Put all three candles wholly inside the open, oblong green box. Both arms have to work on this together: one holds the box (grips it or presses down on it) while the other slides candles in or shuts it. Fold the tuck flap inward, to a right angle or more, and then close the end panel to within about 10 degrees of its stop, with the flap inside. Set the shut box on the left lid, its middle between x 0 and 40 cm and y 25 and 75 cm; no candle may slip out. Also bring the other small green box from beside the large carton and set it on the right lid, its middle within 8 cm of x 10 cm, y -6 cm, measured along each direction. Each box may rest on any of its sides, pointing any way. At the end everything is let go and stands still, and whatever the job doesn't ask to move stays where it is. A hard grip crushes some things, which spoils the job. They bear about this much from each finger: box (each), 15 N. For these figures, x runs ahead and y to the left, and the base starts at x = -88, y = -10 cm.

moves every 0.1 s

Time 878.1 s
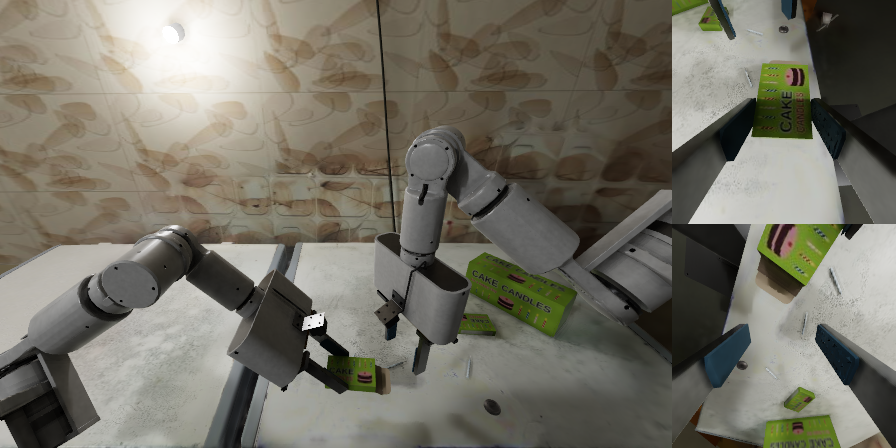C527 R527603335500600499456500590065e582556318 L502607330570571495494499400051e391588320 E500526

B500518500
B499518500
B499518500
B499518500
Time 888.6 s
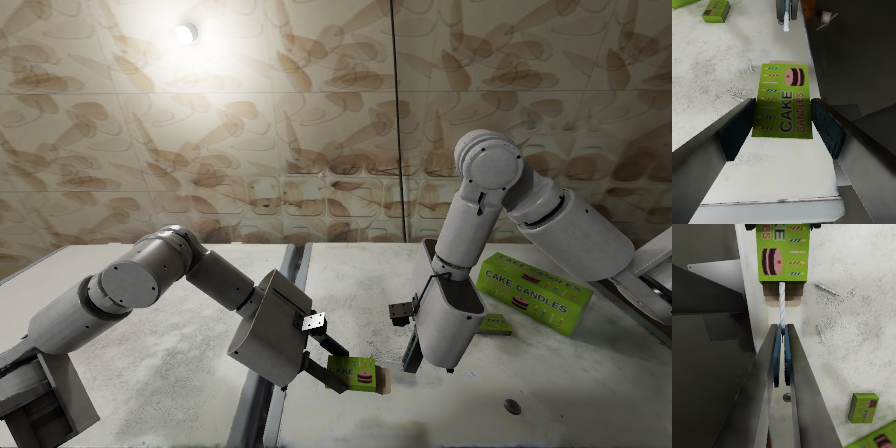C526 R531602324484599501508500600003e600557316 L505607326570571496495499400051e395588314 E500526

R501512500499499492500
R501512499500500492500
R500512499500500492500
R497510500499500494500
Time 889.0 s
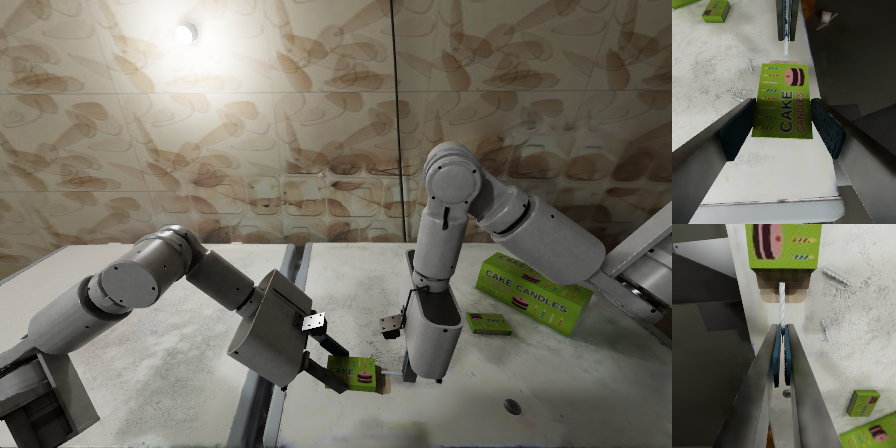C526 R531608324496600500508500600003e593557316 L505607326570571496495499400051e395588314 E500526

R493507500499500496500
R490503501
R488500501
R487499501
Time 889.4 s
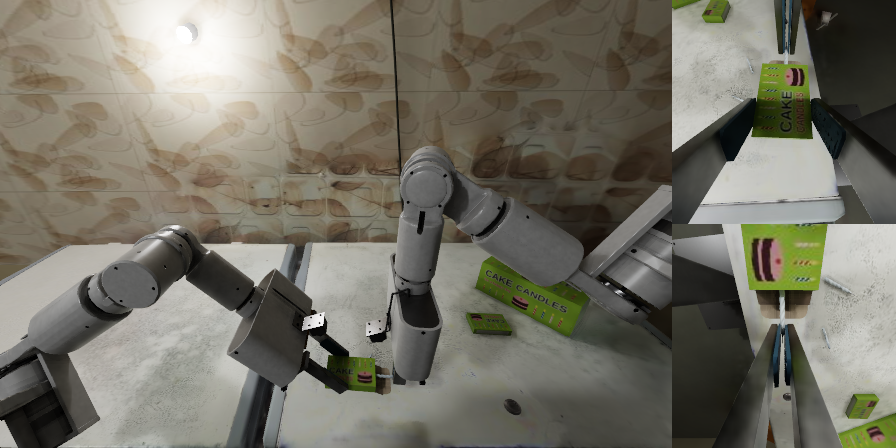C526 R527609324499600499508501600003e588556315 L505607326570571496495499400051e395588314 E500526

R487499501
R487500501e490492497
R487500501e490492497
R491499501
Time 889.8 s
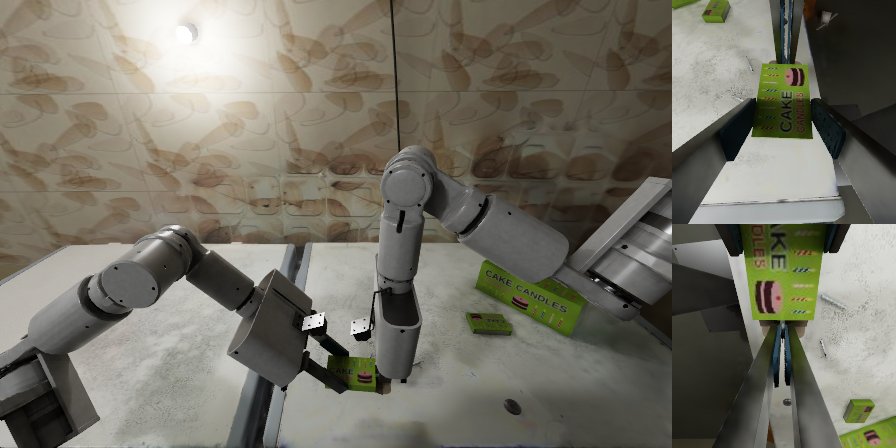C526 R521609325499600499508501600003e583554314 L505607326570571496495499400051e395588314 E500526

R494500500
R498500500501500500514
R500500500500500500506
hold
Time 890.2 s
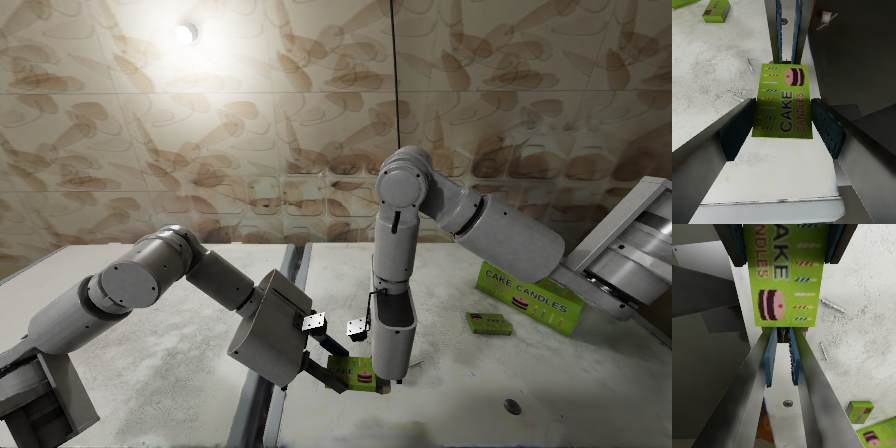C526 R520609325499600500508500600010e582553314 L505607326570571496495499400051e395588314 E500526

hold
hold
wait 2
R505489500
R510479499
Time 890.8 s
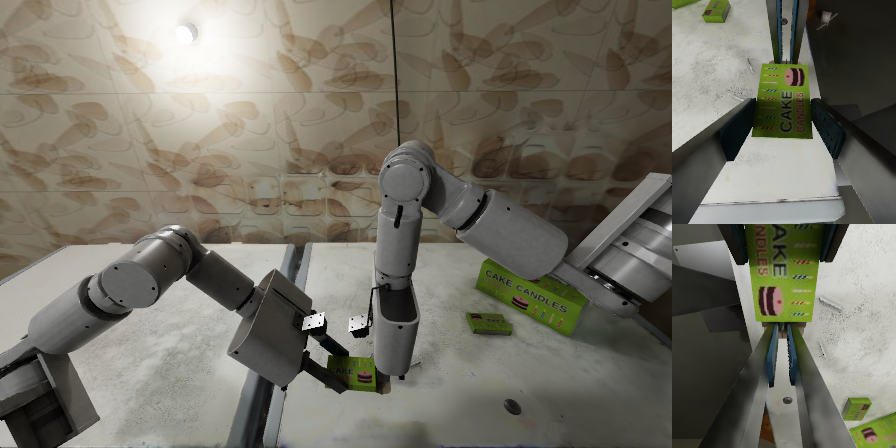C526 R522606325499600500508500600008e583551314 L505607326570571496495499400051e395588314 E500526

R518474508501500500506
R524471517501500500506
R515483511500481500500
R503496502500461500500
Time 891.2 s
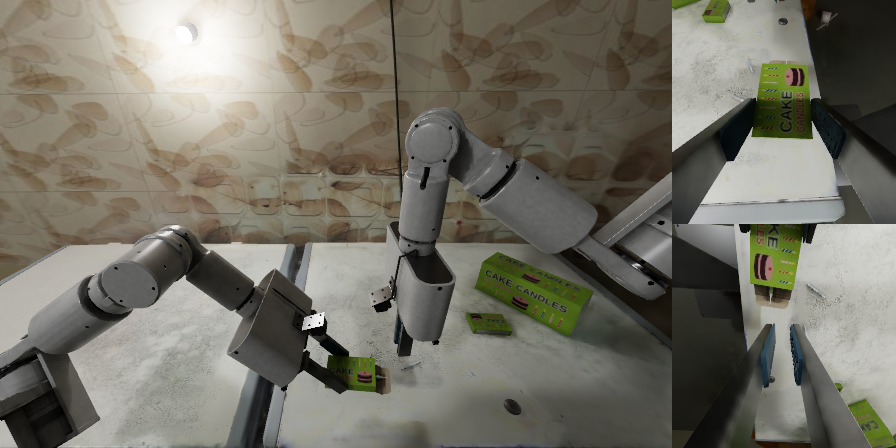C526 R528597329499600500485500599014e587545314 L505607326570571496495499400051e395588314 E500526

R500500500500458500500
R500500500500458499500
R500500500500458499500e502492499
R500500500500458500500e503493499
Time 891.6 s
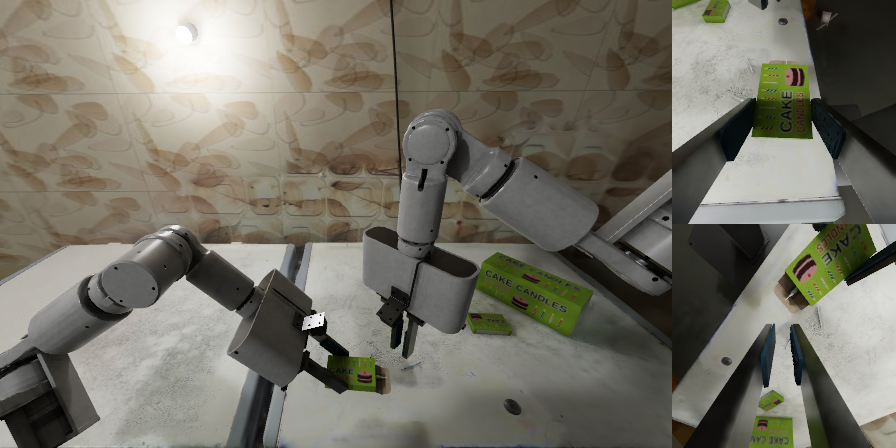C526 R528597329500600500426500567014e588544313 L505607326570571496495499400051e395588314 E500526

R500499500500478500500
hold
hold
hold
R497502504500499501500e499502500
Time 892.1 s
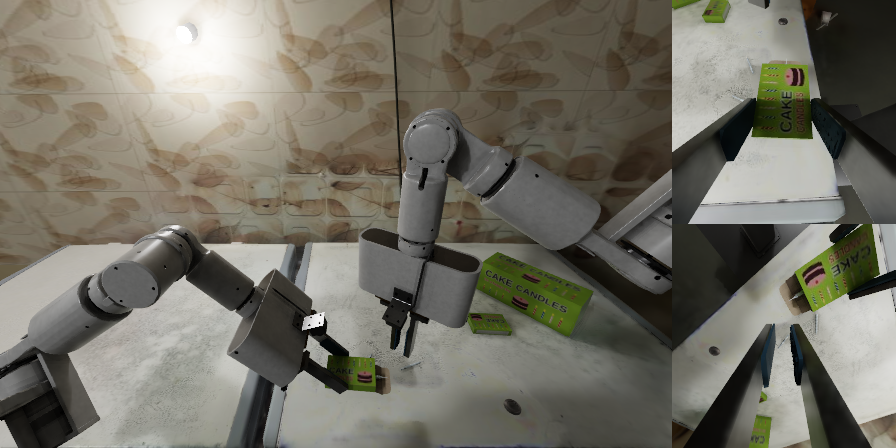C526 R528597329499600500418500558014e587544313 L505607326570571496495499400051e395588314 E500526

R491509513500498502500e494505500
R484517522500497502500e486510500
R482525529500496502500e480513499
R484532532500496501500e478515498
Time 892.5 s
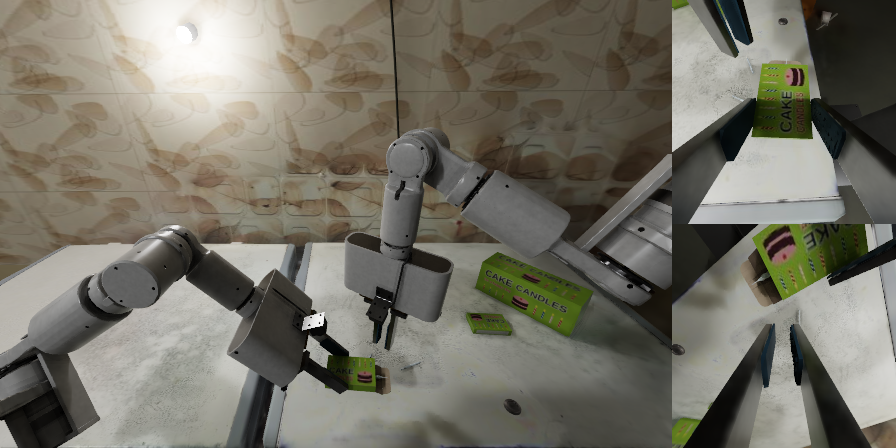C526 R522606340496600500415497553014e582548313 L505607326570571496495499400051e395588314 E500526

R490536530500496499500e477515496
R496535525500495498500e479513496
R499530518500496497500e483511496
R501519510500498498500e488506497
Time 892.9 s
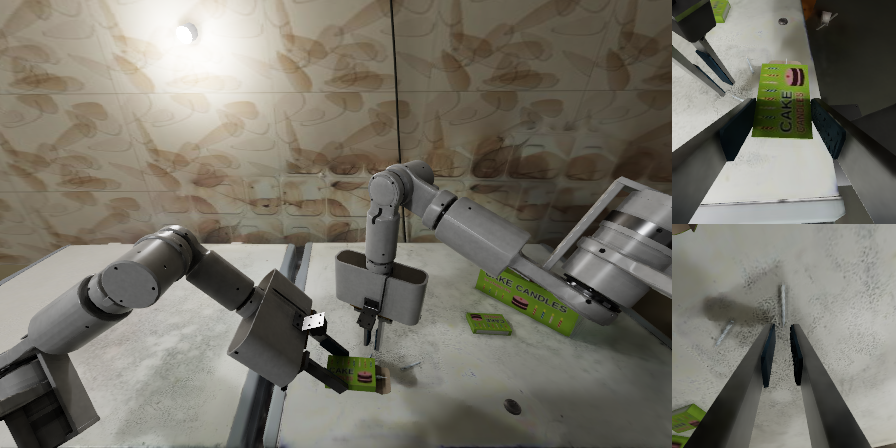C526 R520619350499600500412499548014e574553311 L505607326570571496495499400051e395588314 E500526

R500507503e496502499
hold
hold
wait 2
R501505500500498500500
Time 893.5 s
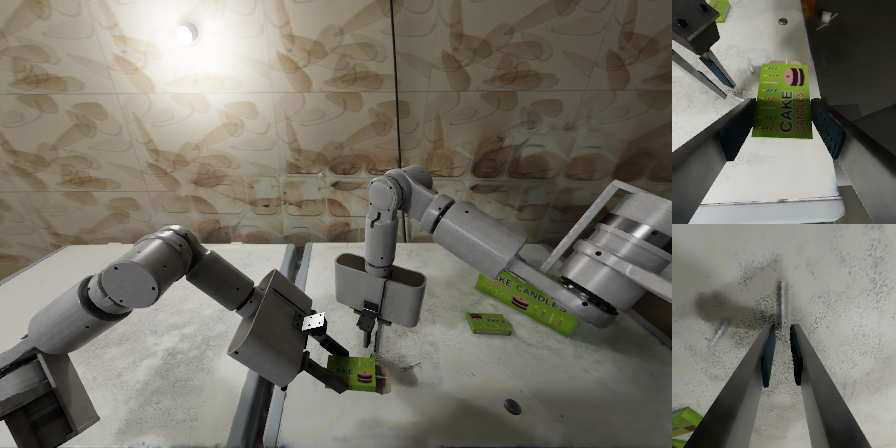C526 R520621350499600500412500547014e574554311 L505607326570571496495499400051e395588314 E500526

R501510500500497500500
R500511500
R500511501
R500509500
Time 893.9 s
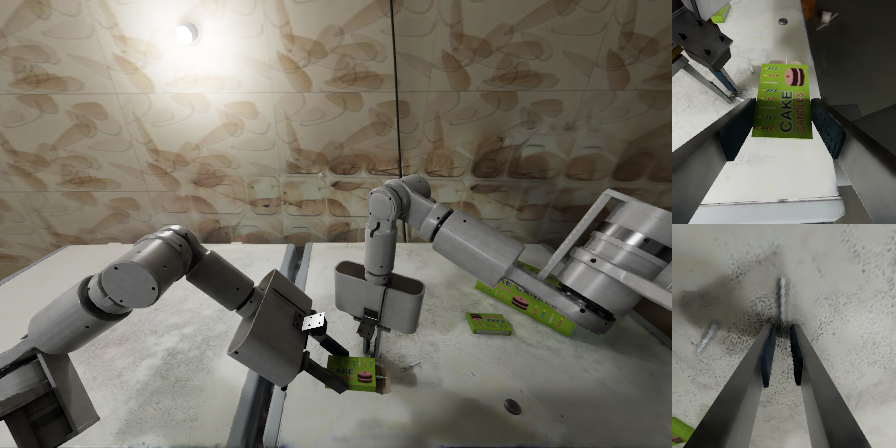C526 R520625350499600500411500545014e575556312 L505607326570571496495499400051e395588314 E500526

R500506500
R500503500500500500495
R500501500499500500495
R501501500500500500495
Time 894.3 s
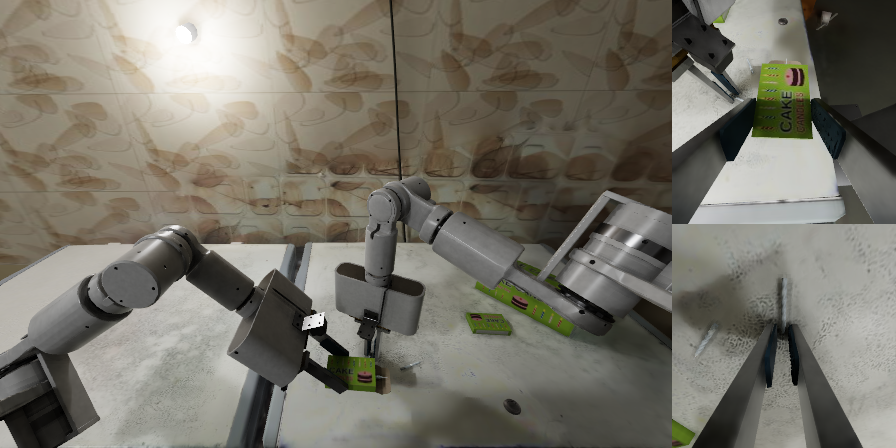C526 R520626350499600499411500545009e575557312 L505607326570571496495499400051e395588314 E500526

R500500500500500500495
R500500501500500500495
R499500501500500500495
R501500501
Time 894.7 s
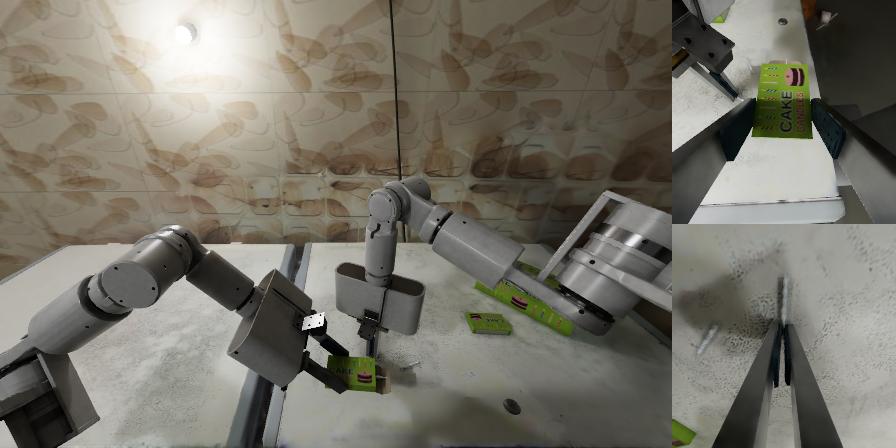C526 R520626350499600499411500545003e575557312 L505607326570571496495499400051e395588314 E500526

hold
hold
R504489495500500500506
R507478491
R514475484
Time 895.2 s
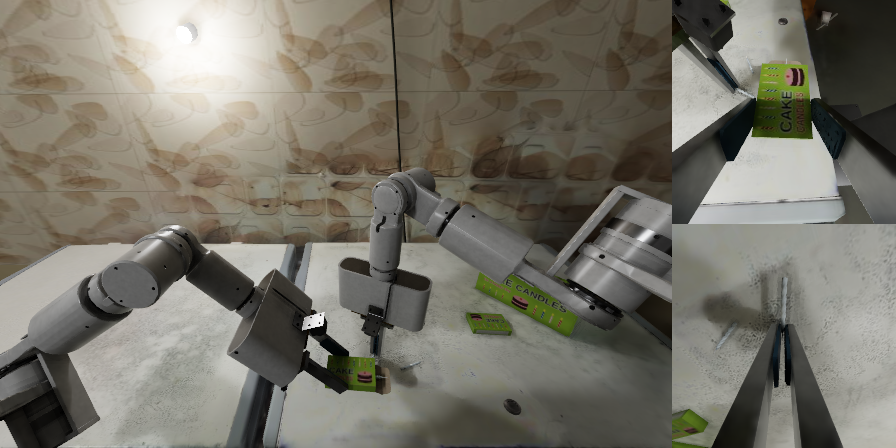C526 R523620347500600499411500545003e578556313 L505607326570571496495499400051e395588314 E500526

R520474478
R513485487501523500500
R504497498500546500500
R500500500500549500500
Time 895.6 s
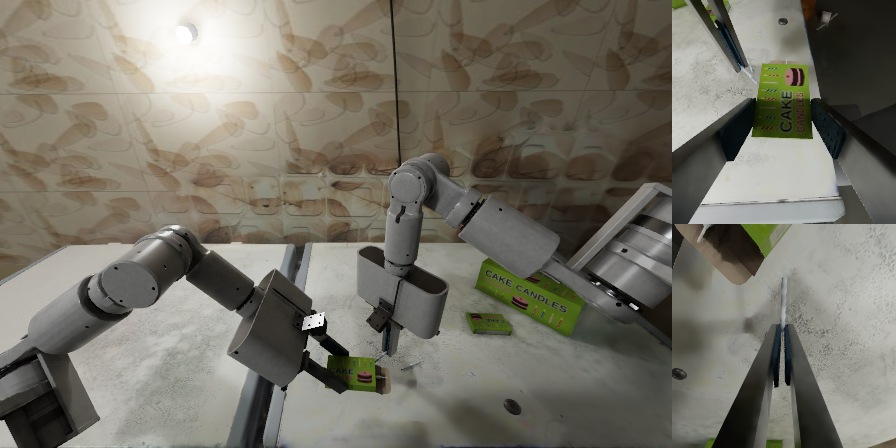C526 R527615343499600500441500581003e585555314 L505607326570571496495499400051e395588314 E500526

R500500500500550500500
R500500500500527500500
R500500500500503500500
hold
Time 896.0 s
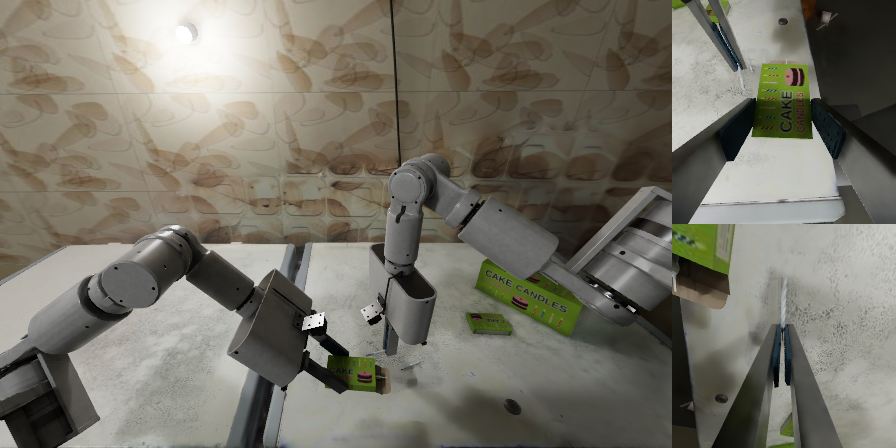C526 R527615343499600500471500596003e584556315 L505607326570571496495499400051e395588314 E500526

hold
R499498498500501501500e501500500
R498491494499504504500e508500502
R499484489499507507500e516500503
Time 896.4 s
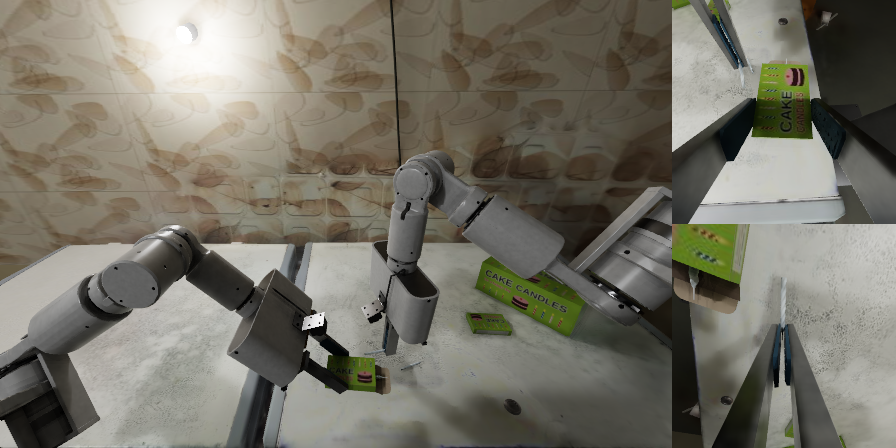C526 R526612341495600499475499597003e587556315 L505607326570571496495499400051e395588314 E500526

R501479484499509508500e523500504
R504476481499510509500e527500503
R507477480499510509500e528501502
R510480480498508507500e525501501
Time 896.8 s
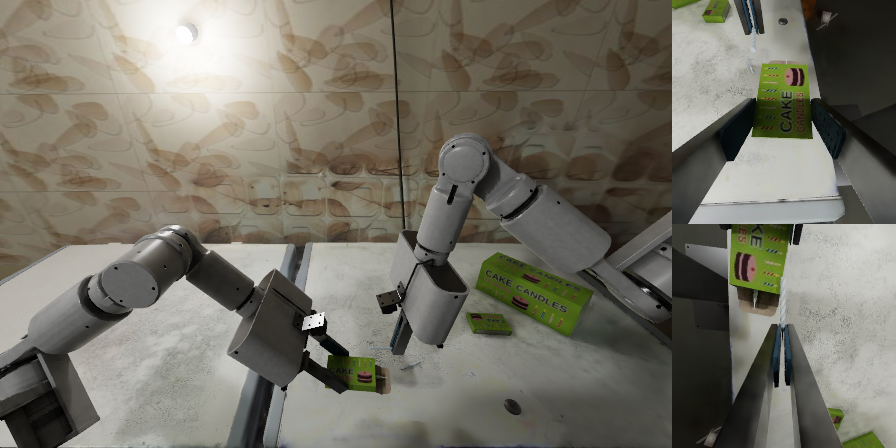C526 R528602332482598499491499600003e598557316 L505607326570571496495499400051e395588314 E500526

R511485484499506505500e520500501
R507491490500504503500e512500500
R503496496e504500500
hold
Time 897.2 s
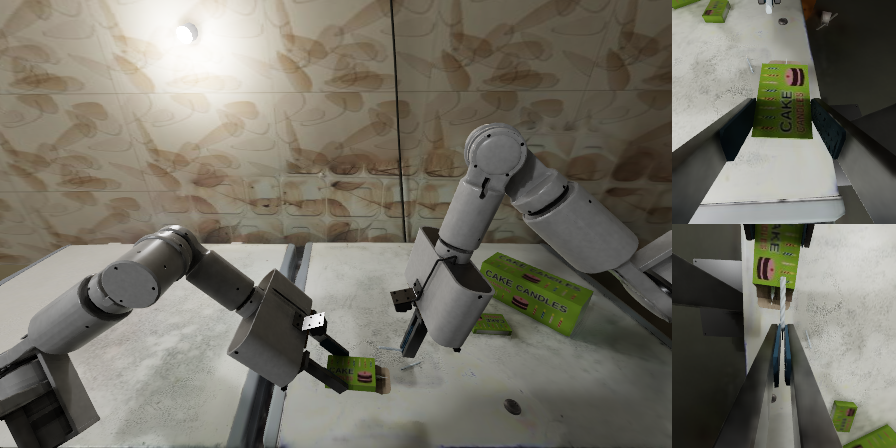C526 R531599329478598499495499600003e602557316 L505607326570571496495499400051e395588314 E500526

hold
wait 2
R501506500500500496500
R503512500500500493500
R502513499500500493500
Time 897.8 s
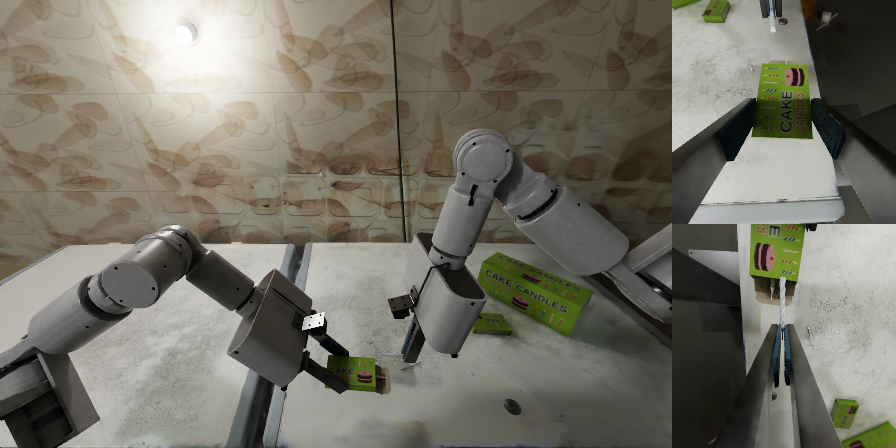C526 R531602328484599499495500600003e600557316 L505607326570571496495499400051e395588314 E500526

R502513499500500493500
R503513499500500492500
R503513499501500492500
R497510500501500494500
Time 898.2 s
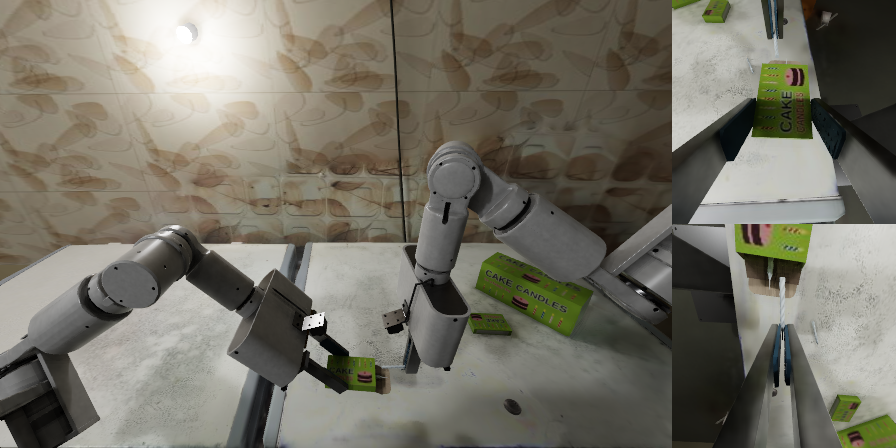C526 R532608328496600500495500600003e595557316 L505607326570571496495499400051e395588314 E500526

R492506500500500496500
R489502500
R487500501
R486500501
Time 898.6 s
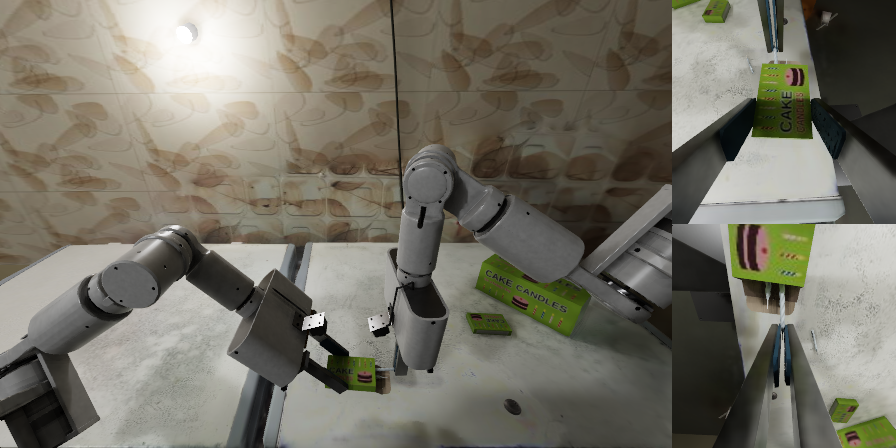C526 R528609328499600500496500600003e588556315 L505607326570571496495499400051e395588314 E500526

R486500501
R486499501
R486499501
R490499501
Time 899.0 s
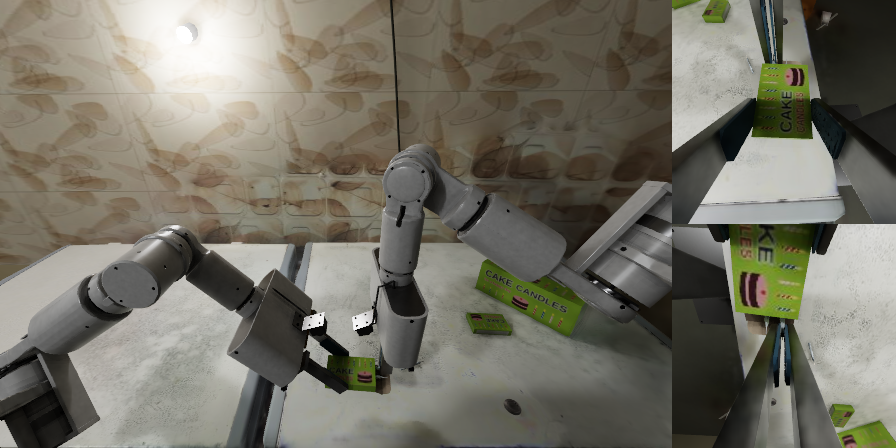C526 R522609329499600500496500600003e583554314 L505607326570571496495499400051e395588314 E500526

R494500500
R497500500500500500514
R499500500500499500506
hold
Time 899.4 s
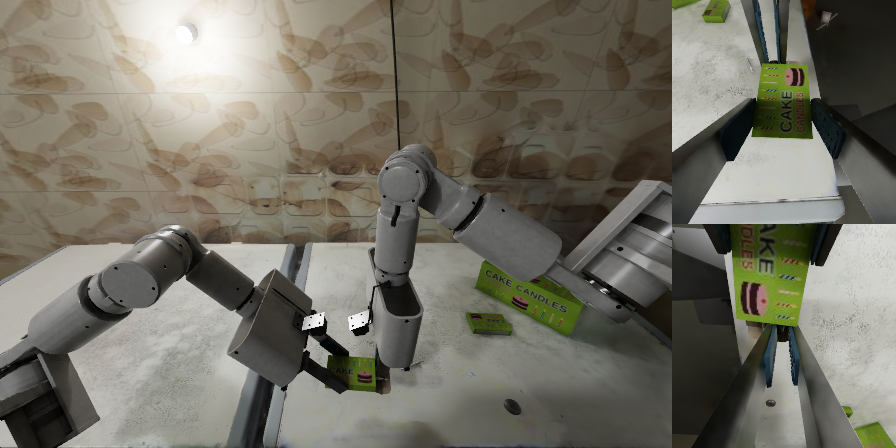C526 R521609329499600500495500600009e582554314 L505607326570571496495499400051e395588314 E500526

hold
hold
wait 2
R505490500
R510479499
